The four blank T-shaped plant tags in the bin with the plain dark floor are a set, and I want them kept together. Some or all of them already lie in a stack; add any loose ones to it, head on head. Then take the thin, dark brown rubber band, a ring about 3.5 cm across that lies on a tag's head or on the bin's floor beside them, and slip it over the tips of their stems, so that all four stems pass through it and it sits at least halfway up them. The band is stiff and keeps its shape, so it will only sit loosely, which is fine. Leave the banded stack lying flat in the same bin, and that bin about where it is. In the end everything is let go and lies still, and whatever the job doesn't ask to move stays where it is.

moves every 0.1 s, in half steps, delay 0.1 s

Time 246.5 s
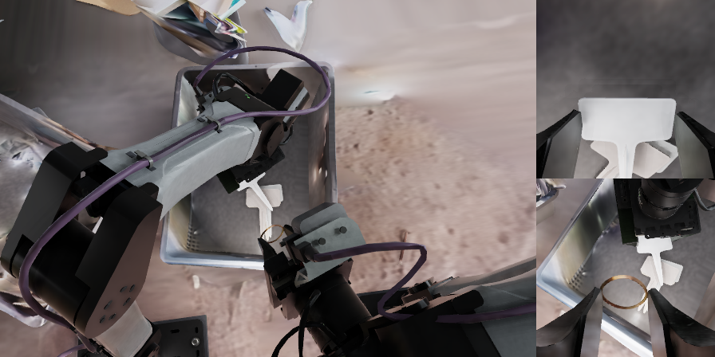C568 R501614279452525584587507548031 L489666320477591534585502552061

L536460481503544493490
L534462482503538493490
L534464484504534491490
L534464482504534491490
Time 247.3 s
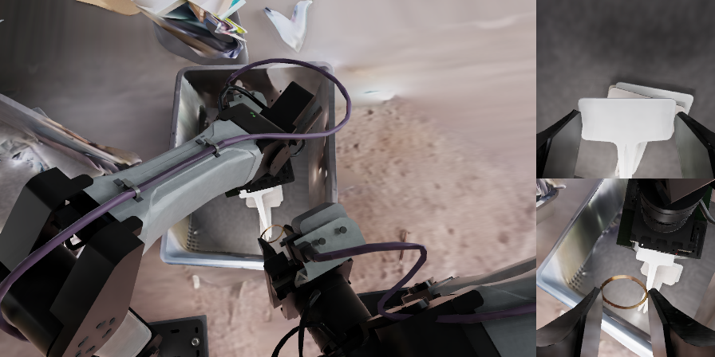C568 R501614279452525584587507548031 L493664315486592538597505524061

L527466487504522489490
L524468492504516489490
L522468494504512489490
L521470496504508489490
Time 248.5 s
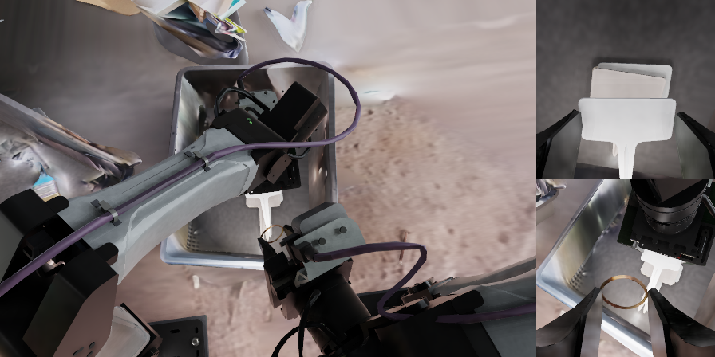C568 R501614279452525584587507548031 L497659314495591540599500514061

L505510507502502498490
L510522510503504496490
L510536510502506498490
L507544505500506500490
L505542505
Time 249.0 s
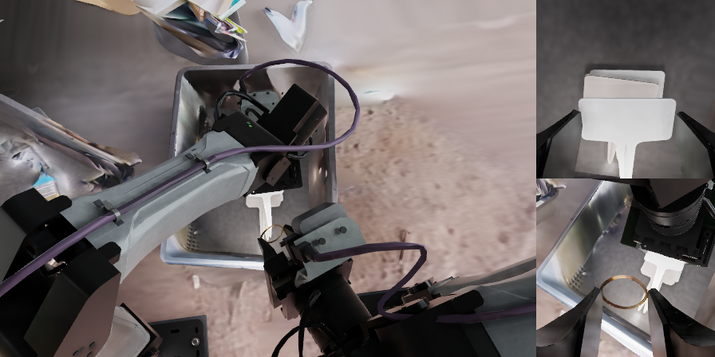C568 R501614279452525584587507548031 L498661315498590543599497512061

L504544503497504504490
L502542500497504504490
L498542498495504503490
L498540498495504505490
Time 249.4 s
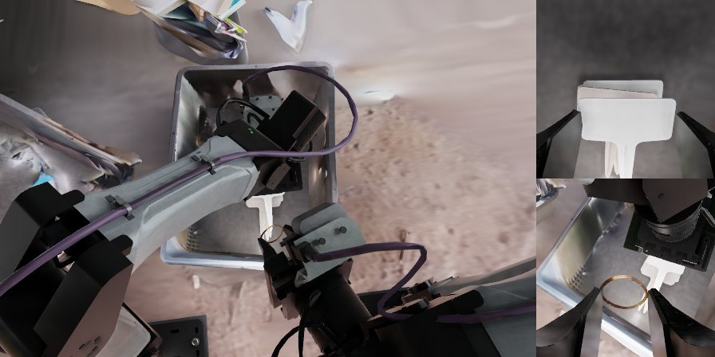C568 R501614279452525584587507548031 L499664315499590543599497510061

L497538495495502505490
L493538493495500507490
L491536492493500507490
L493530495493500507490
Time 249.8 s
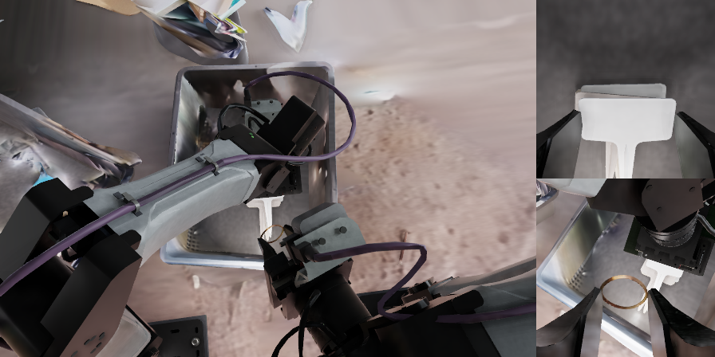C568 R501614279452525584587507548031 L499667315499590543600497509061

L493526495495500505490
L495522495495500505490
L493522497495500505490
L494520497495500505490
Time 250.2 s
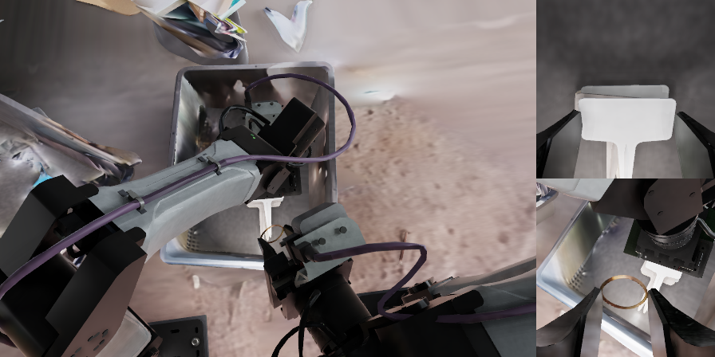C568 R501614279452525584587507548031 L498668315498591542600498509061

L494518497
L496512497
L496506499
hold
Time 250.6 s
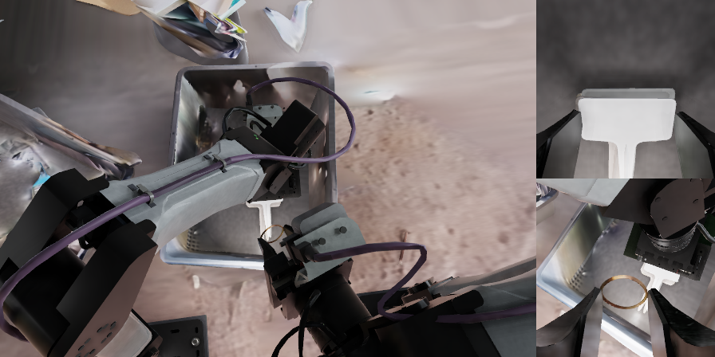C568 R501614279452525584587507548031 L498670314497591540600500508061

hold
hold
hold
L498500500500498500526
L498500500500498500526
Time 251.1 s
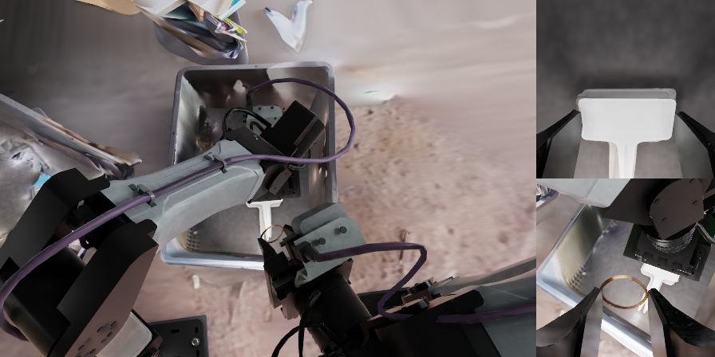C568 R501614279452525584587507548031 L498670314497591540600500508062

L500500500500498500523
hold
hold
hold
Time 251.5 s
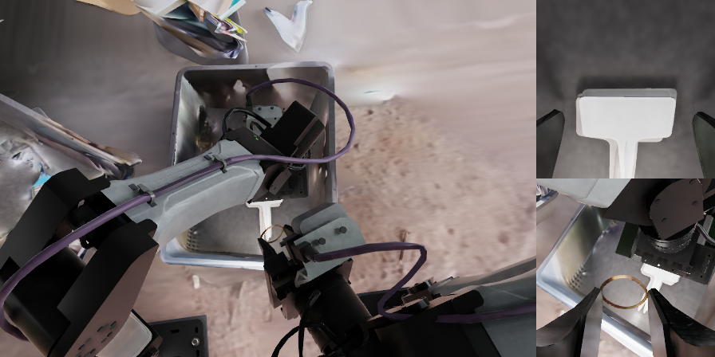C568 R501614279452525584587507548031 L498671314497592540600500508086

hold
L502502500500502498500
L502504500503502496500
L502508500
L502510500
L504508503
L504508501
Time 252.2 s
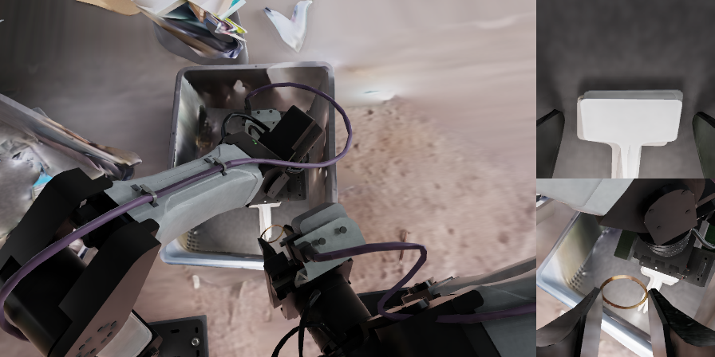C568 R501614279452525584587507548031 L497672313497591540600500508086

L504506501
L504502501
L504502503
L504502501
L504502501
L504502501
L504502501
L504502501
L504502501500502500500
L504502503
L504502503500502502460
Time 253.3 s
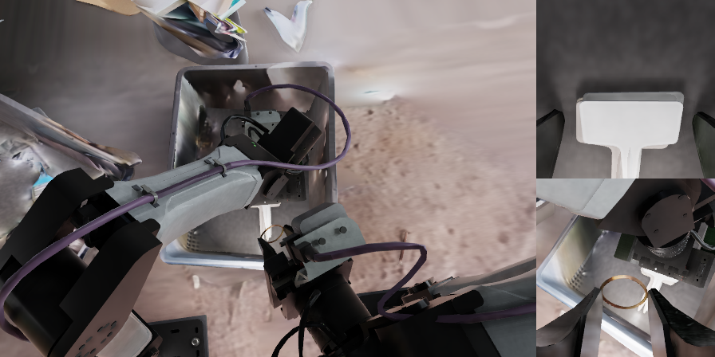C568 R501614279452525584587507548031 L497673313497591541600499508086

L502502502500502502460
L504502503500502500460
L506502503500500498460
L506500503500500498460
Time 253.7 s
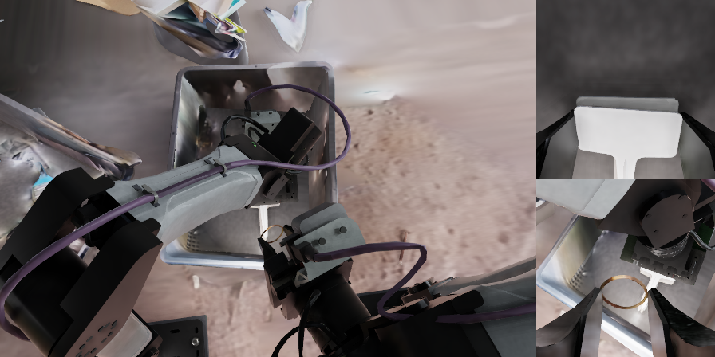C568 R501614279452525584587507548031 L497673313496591541600500508063

L506500503500500498460
L503482505499498496490
L499464506495496493490
R488508522 L488440512491488484490
R474514542500502500500 L474418517486482477490
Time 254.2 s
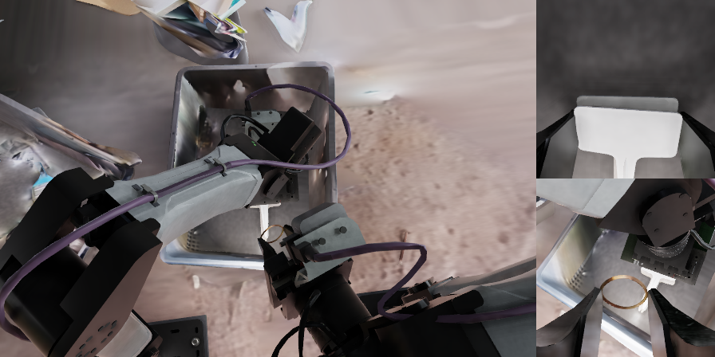C568 R500614279452525584587506549031 L497672314498592539600498509063

R460520561500504500500 L460408519483478472490
R443516564 L457404514483478470490
R437510553499494504500 L464414505483482472490
R431508552501492506500 L467420502481482472490
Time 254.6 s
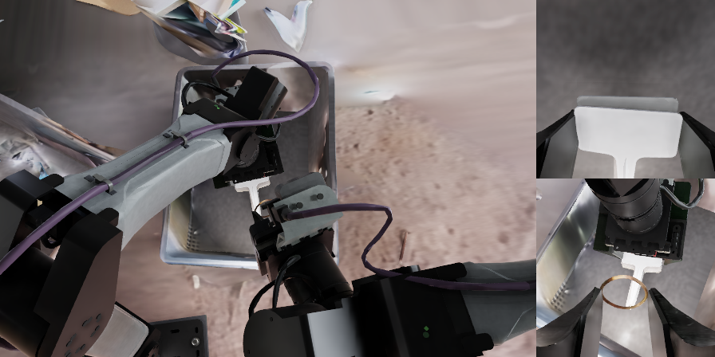C568 R498618290459526587591504542031 L491664320504594533597488522063

R426512555501492506500 L465420501481482470490
R430516554501492506500 L467420502483484470490
R435514551501492506500 L463414503482482468490
R438508547500492508500 L461408503480482466490
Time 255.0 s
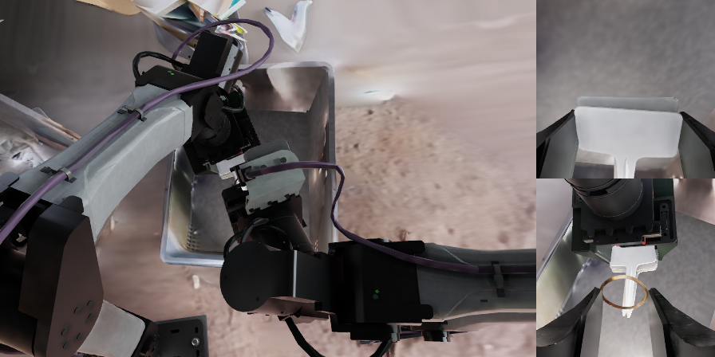C568 R491622300461527588592503540031 L484657323512596526591479536063

R448504535500492508500 L470420496483486470490
R462498519500492510500 L473430491483488472490
R471488504500490510500 L481444484479492473490
R477486502500492510500 L482446486480492476490
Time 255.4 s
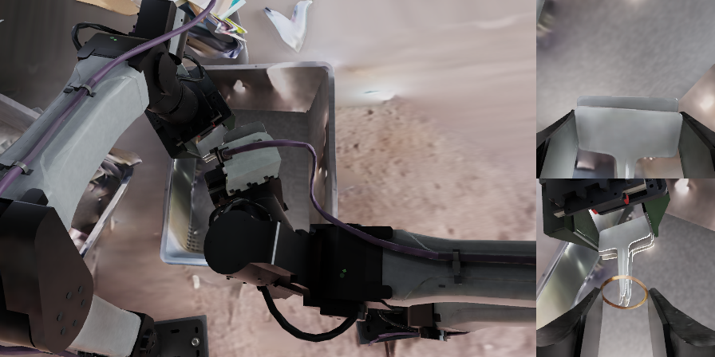C568 R486624305460527588591503540031 L477647327522595523583469547063

R483490503500494508500 L481450492482492478490
R485490503500496508500 L491462482485496483490
R485490503500496508500 L496464481487498485490
R487492502501496506500 L498466481489498486490
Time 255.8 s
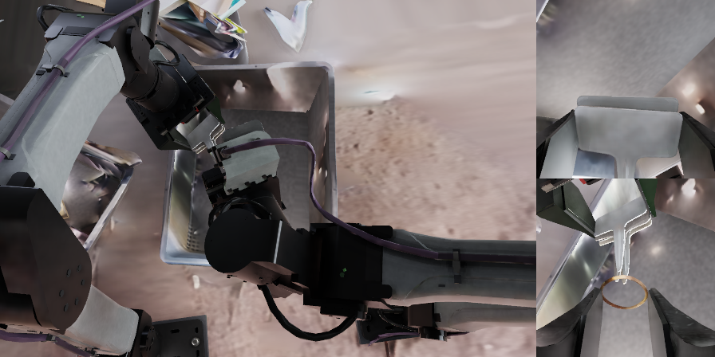C568 R485623305459527587591504542031 L473643329528594519577466554063

R492494500 L494464489491498486490
R494498501 L492466490492498488490
L494466489492498488490
L494466489490498488490
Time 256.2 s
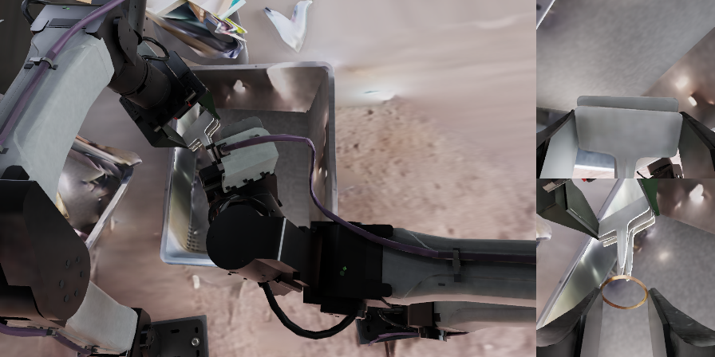C568 R484622305456525586590507543031 L472641329532593518574464557063

R502504500 L496466487492498488490
R502504500 L499472485492500490490
R502504500 L503476482494502491490
R502504500 L505476485495502493490
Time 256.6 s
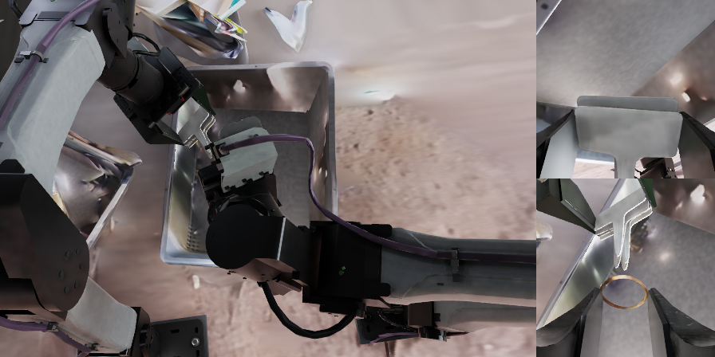C568 R483622305456525586590507544031 L470639330534593516572463559063

R502504500 L503478484497502493490
R502504500 L503478486497502495490
R502504500 L502480488
L502484490
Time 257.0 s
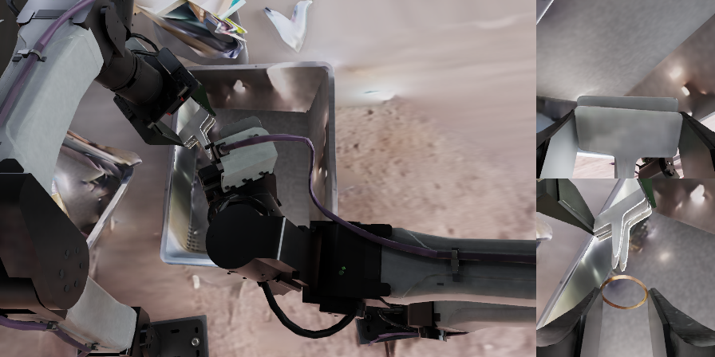C568 R483622305456525586590507543031 L471638329535592515571463560063

L502490492
L499494494
L500496498
L500496500
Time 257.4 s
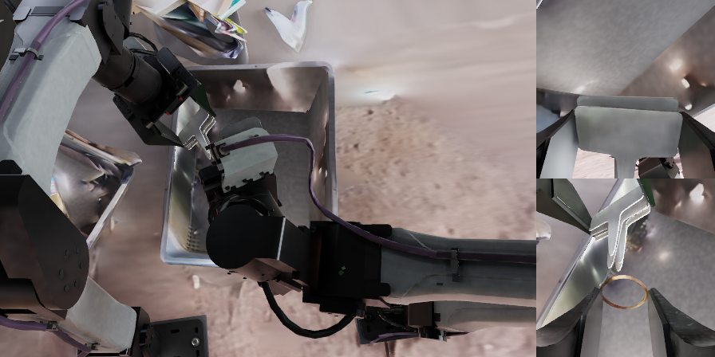C568 R484623305456525586590507543031 L471637328537592513571463560063

L500496502
L500496502
L500496502
L500496502
L500496502
L500496502
L500496502
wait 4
